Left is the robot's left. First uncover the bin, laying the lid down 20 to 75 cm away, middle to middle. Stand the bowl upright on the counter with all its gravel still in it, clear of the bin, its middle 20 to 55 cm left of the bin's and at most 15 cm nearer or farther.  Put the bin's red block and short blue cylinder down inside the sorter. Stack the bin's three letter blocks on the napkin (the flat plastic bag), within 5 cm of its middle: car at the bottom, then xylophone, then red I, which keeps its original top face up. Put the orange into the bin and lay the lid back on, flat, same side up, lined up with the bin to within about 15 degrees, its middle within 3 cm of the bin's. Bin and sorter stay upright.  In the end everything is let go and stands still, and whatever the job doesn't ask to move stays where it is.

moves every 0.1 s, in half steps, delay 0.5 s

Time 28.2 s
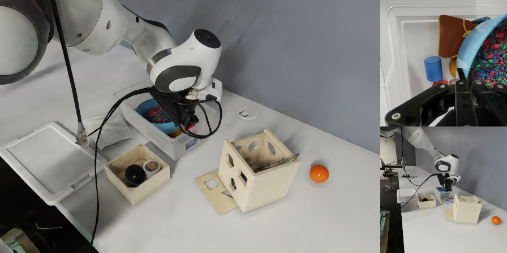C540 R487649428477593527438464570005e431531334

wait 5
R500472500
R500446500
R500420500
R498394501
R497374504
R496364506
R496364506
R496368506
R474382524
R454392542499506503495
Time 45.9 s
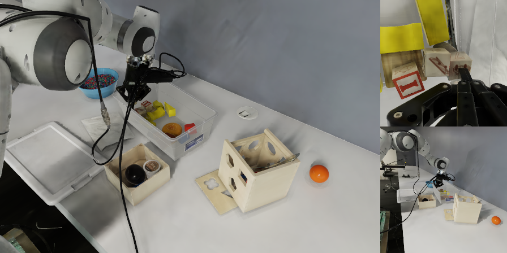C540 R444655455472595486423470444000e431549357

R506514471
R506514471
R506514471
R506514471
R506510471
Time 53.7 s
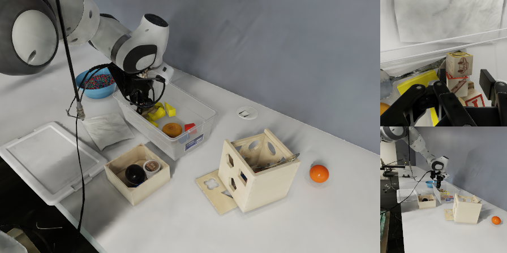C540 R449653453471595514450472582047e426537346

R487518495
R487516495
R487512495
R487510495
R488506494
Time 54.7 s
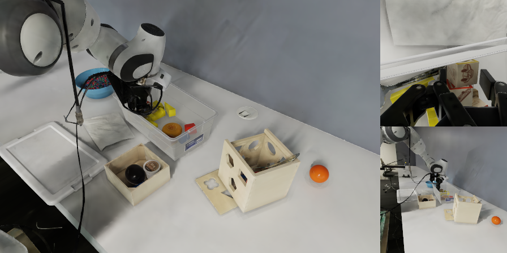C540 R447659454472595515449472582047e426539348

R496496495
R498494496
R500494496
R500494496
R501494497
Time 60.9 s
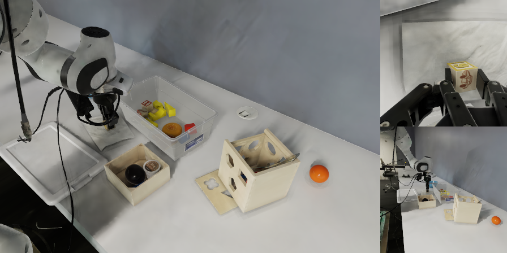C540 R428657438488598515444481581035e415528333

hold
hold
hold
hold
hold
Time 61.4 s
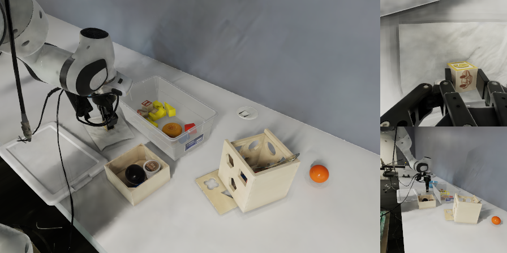C540 R426657439489598516444481581035e415528334

R503506501508500503490
R501510502516500510490
R500514500518500514490
R499516494516496515490
R504512494511496510490
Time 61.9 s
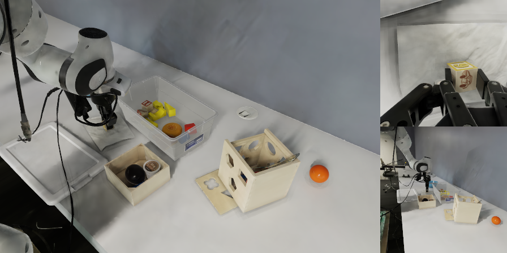C540 R426657439489598516445481581034e415528334

R502510495510496506490
R501506497506496504490
R498504496505496502490
R498504496504496503517
R500504496504496503517
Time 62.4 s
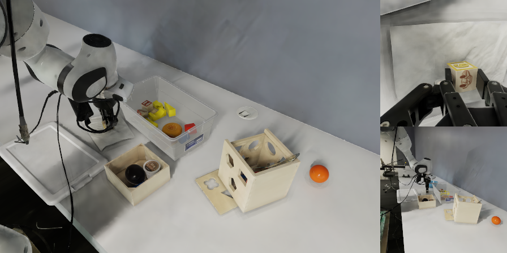C540 R426659440484596523447472580034e415528334

R503502496503496501517
R503502496501498502510
hold
hold
hold
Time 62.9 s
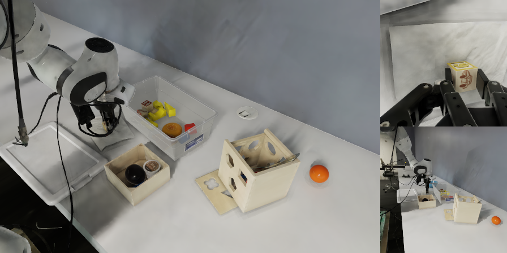C540 R426660440482595526447469579041e416528334

hold
hold
hold
hold
R506470493500500500495
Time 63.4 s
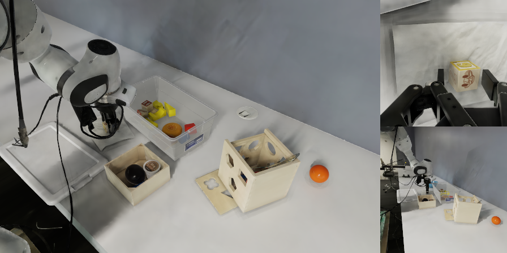C540 R426660439482595526447468578052e416528333

R513442485500500500495
R525402479495502498500
R538368473490504498500
R558352483488506497500
R573348496487508495500
R593368518485510496500
R605390539484510494500
R604436555484510494500
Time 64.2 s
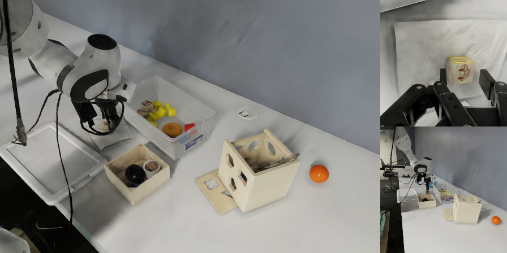C540 R430649438482595525446469578046e416525328

R597476564484510494500
R590510572482510495500
R568550567482508495500
R551576560482508495500
R536590552484508494500
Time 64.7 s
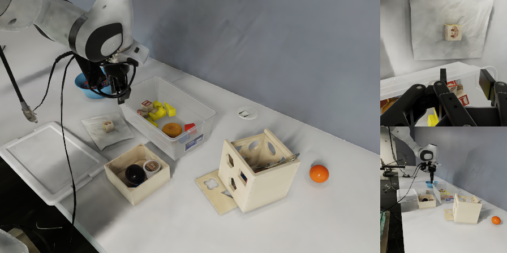C540 R445626442484596521448474581046e417524325

R526568536487508495500
R518558529490506494500
R513548523495506494500
R509544520497506493500
R506542517497506493500
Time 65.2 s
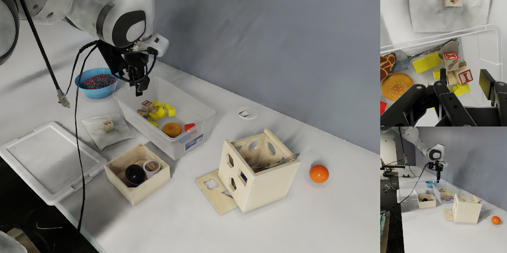C540 R454633451485598515450479584046e422529335

R503532516497506493500
R503528516497504495500
R505524515499504494500
R505522515499504494500
R504522513499504494500
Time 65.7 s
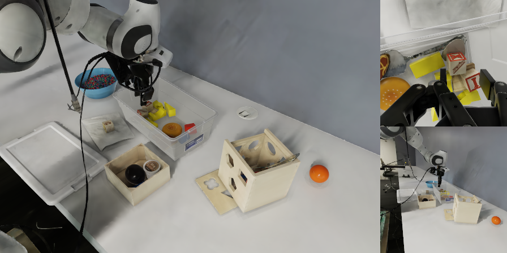C540 R455644453485598512451482585046e424534342

R504522513499504494500
R502522513499504494500
R503518512497504495500
R502512510497504495500
R504508509497504495500
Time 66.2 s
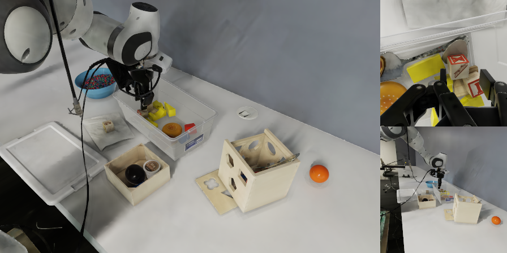C540 R454648454485598512451482585046e425536344

R505504511499504494500
R505502511499504494500
R505502511499504494500
R506504508499504494500
R505504506
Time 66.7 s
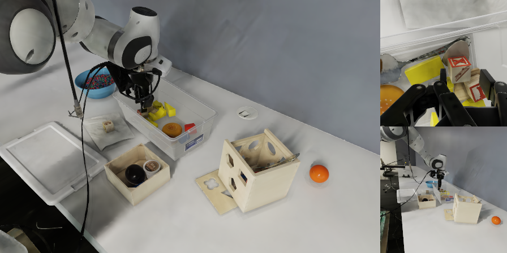C540 R454651454485598512451482585046e425537346

R506502504
R506502499
R504500498
R504498498
hold
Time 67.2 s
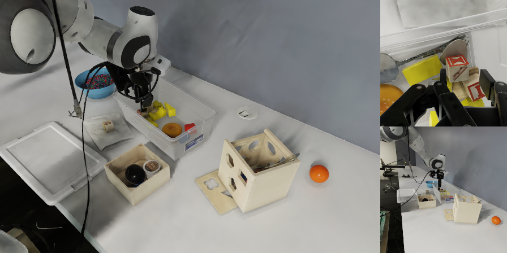C540 R454651456487598512452483586046e425537346

hold
hold
hold
R496504497494494507500
R496506495490490511500
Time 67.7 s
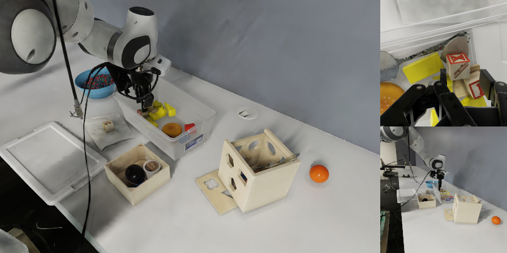C540 R455651456488599512452484586046e425538347

R493512494486484518500
R494518496485480520500
R496522500489484519500
R493524503493486517500
R489518505496490515500
R485514505497492512500
R484512503499494512500
R484508503501496511500
R485508501501496511500
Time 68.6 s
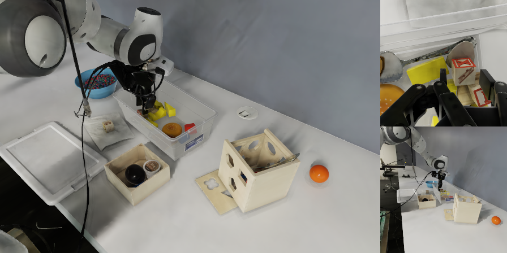C540 R455654454483598502447489584046e426541350

R487508500502496510500
R487506502502496510500
R487504502502496510500
R488502503502496510500
R488500503504496509500
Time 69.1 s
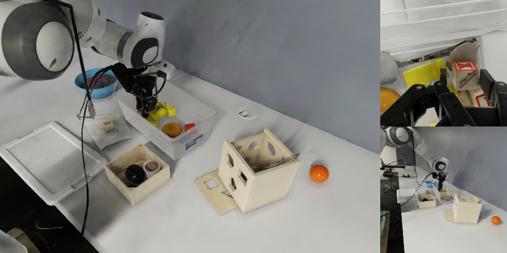C540 R454658455481598500446490584046e427543353

R490498502504496509500
R490498502504496509500
R494498501503498507500
hold
hold
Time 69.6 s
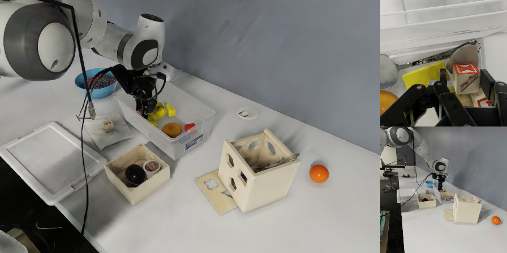C540 R454659454481598500446490584046e428544353

hold
hold
hold
hold
hold
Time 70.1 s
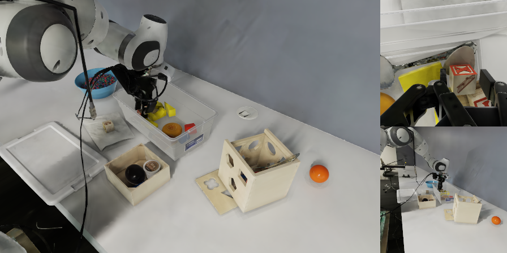C540 R453658455477597502445486583046e428544353

hold
R499500498498500501460
R499500498498500501460
R499500498497500499460
R502500499499500498467
R502500499499500498469
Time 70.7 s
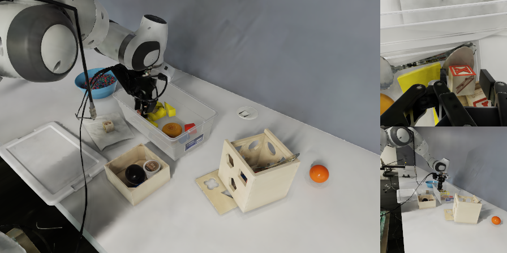C540 R452658455477597502445486582046e429544353

R502500499499500498469
R502500499499500498469
hold
hold
hold
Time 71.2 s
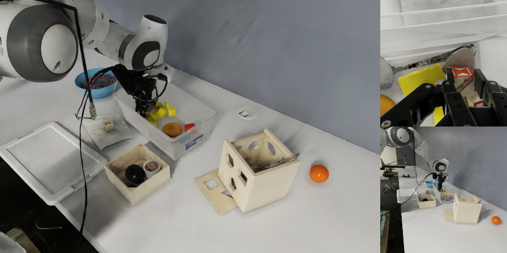C540 R452658455477597501445486582031e428544353

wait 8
R500470500
R500438500
R498406501
R498382501
R497372499
R496372497
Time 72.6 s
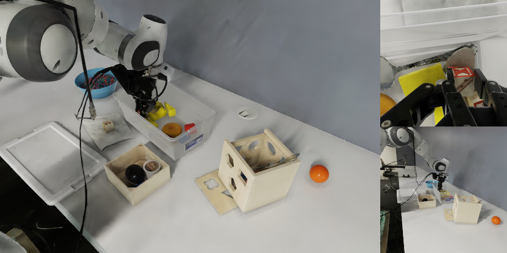C540 R452658455477597501445487582031e428543352

R489372492501500497490
R483374488501500493490
R458402476500500491490
R435432462501500488490
R419458450500500487490
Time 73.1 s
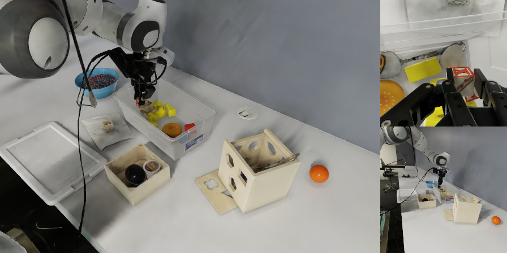C540 R453640455478597500445487583031e426539348

R433480452499500489490
R434502450502500490490
R435520451506500488490
R429534448507500486490
R436530455506500488490
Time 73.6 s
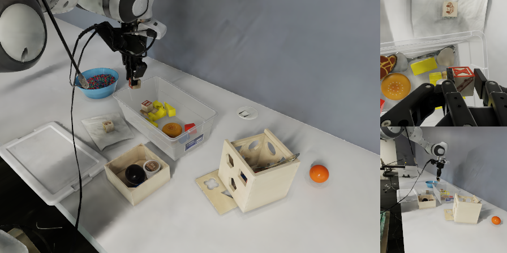C540 R447623452483599499444491583031e422533341

R438540459506498488490
R446550461507498488490
R448564461507500488490
R456552468506500490490
R468554475506500493490
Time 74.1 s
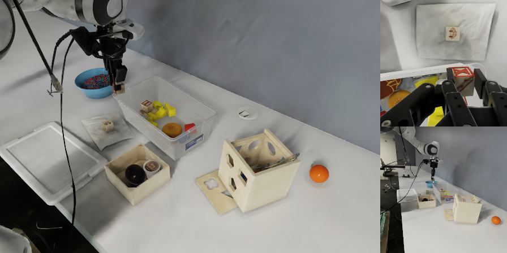C540 R435626445491600497444497583031e417528334

R480550485506500495490
R489548492506500495490
R491546495506498495490
R492536502507498497490
R489532505506498499490
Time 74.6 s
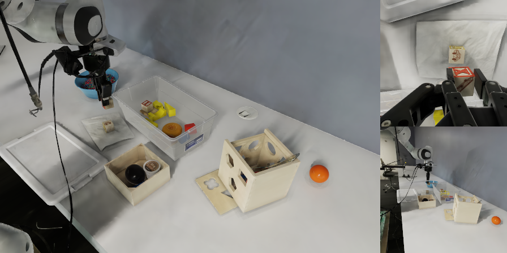C540 R426637439497600497443501582031e414526331

R490528507506500499490
R493526508
R493526508
R491524509
R491524509
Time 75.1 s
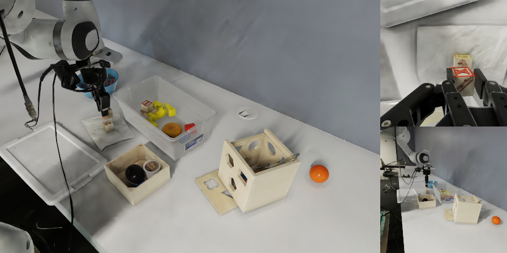C540 R426644437500600497443502582031e413527332

R491522509
R493516508
R493510508
R493506508
R493504508
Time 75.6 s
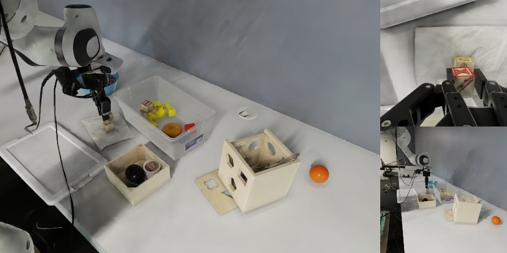C540 R426648437500600497444502583031e414527333

R493504508
R494504505
R495502503
hold
hold
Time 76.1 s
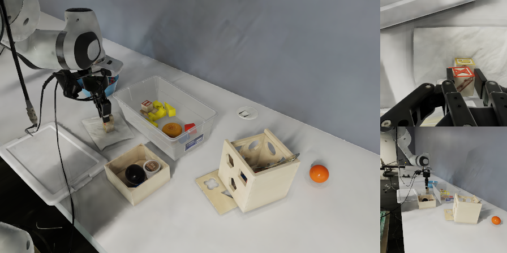C540 R426650437501600498444502583031e414528334

R504498498
R504498498
R504498498
hold
hold
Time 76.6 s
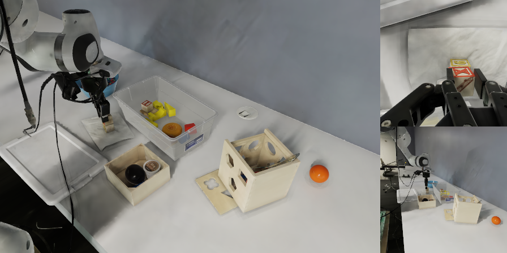C540 R424650438501600500443500582031e413528334

hold
hold
R498498501499506498490
R497498504497514495490
R495502504496514495490
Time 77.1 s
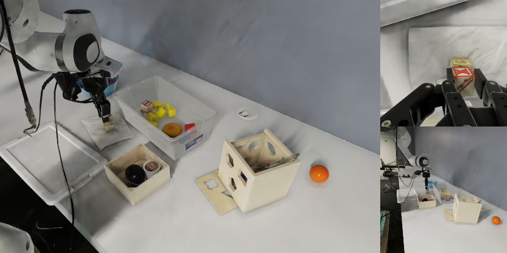C540 R425650438500600500444500583031e414528334

R494506505496512495490
R494506505496508497490
R494506505496504497490
R495506504
R495506504
R495506504
R495506504
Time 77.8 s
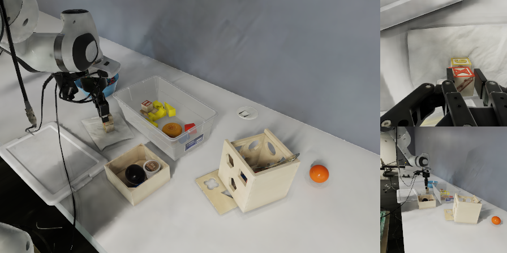C540 R425650438503600500449502586031e413528334

R495506504
R500504504
R502502504
R504502500
R504502500
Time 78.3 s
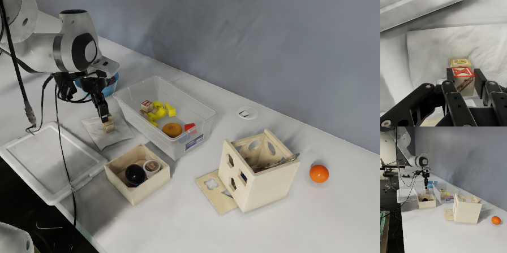C540 R424651438503600499449502586030e413528335

hold
hold
hold
hold
R499502498
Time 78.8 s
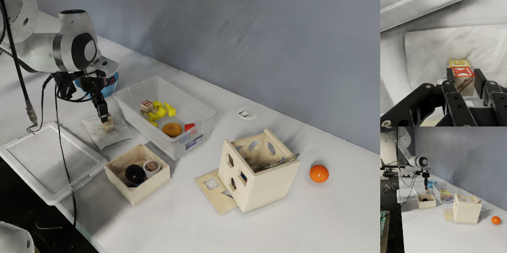C540 R424651439504600498450503586030e413529336

R499504498
R499504498500500500521
R499504498500500500521
R499504498500500500522
R499500498501500502514
R498496501501500502505
R499492503
R499492503
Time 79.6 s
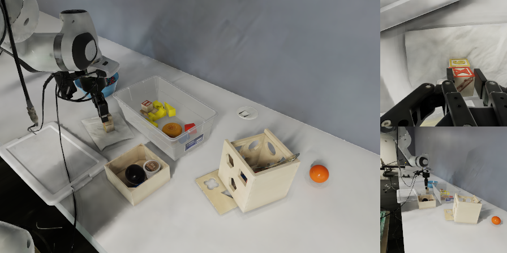C540 R424651439504600498450504586038e413529336

R499492503
R498492501
R498494501
R499496498
R499496498
R499470498501502502500
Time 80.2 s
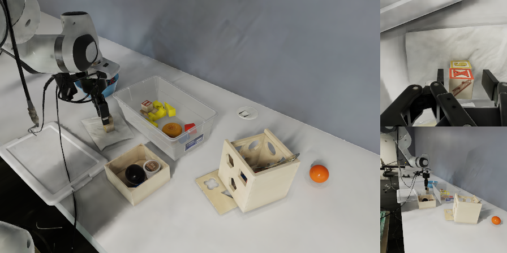C540 R424652439504600497450504586052e413529337

R499442498501504502500
R506422504501520502500
R515412508500536504500
R531420518500548504500
R542432527501554506500
